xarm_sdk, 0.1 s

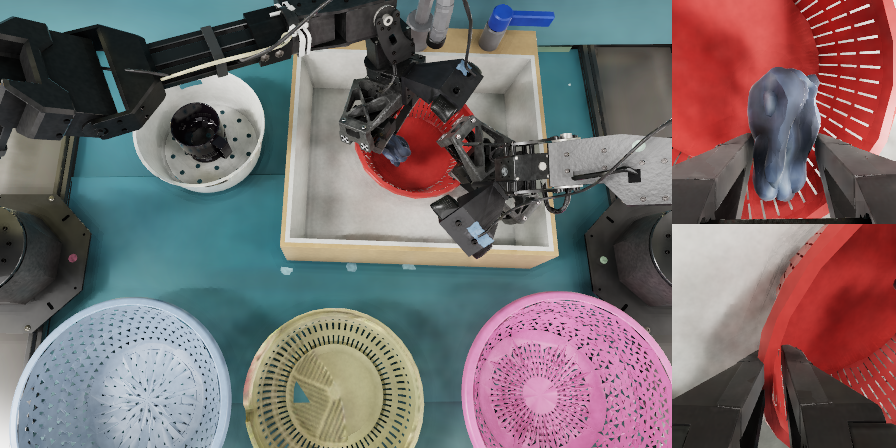R 123 -175 63, 31 29 -91, 61 67 42, 3. L 171 -72 78, -28 -16 -95, -82 55 15, 32. Camera -129 3 677, 28 0 -96, 0 -100 0
right.set_servo_cartesian([123.3, -174.8, 62.6, 155.1, 2.1, 137.0])
right.set_gripper_position(46)
left.set_servo_cartesian([170.7, -71.7, 78.2, 171.1, -16.8, -121.5])
left.set_gripper_position(421)

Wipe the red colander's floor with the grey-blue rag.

right.set_servo_cartesian([123.3, -174.7, 62.6, 155.0, 2.2, 137.0])
right.set_gripper_position(2)
left.set_servo_cartesian([175.0, -76.0, 66.1, 170.7, -17.0, -122.4])
left.set_gripper_position(0)
